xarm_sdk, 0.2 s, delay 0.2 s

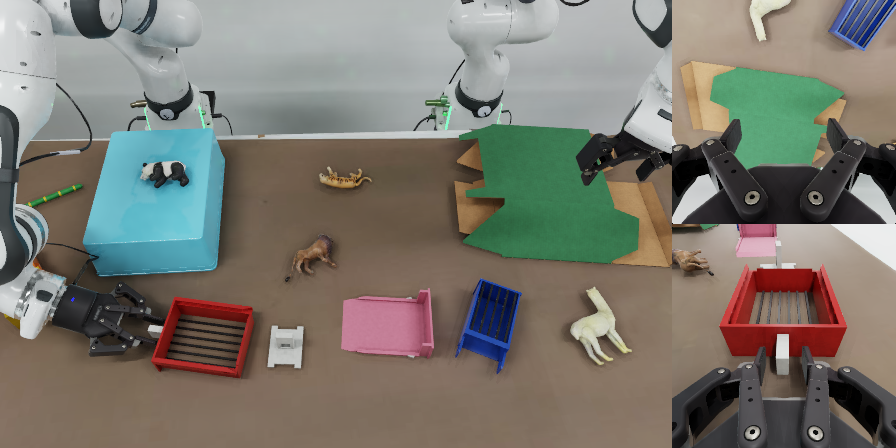R 662 -334 28, 14 88 -46, 99 -16 0, 40. L 538 445 291, -11 3 -99, 3 -100 -4, 88. Camera 1052 -30 889, -59 4 -81, 4 100 2
right.set_servo_cartesian([662.0, -333.5, 28.0, -179.4, -62.9, 80.4])
right.set_gripper_position(392)
left.set_servo_cartesian([538.1, 445.1, 290.7, -177.8, 6.3, 2.1])
left.set_gripper_position(850)

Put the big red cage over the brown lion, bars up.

right.set_servo_cartesian([658.6, -333.2, 23.0, -179.9, -61.9, 80.0])
right.set_gripper_position(386)
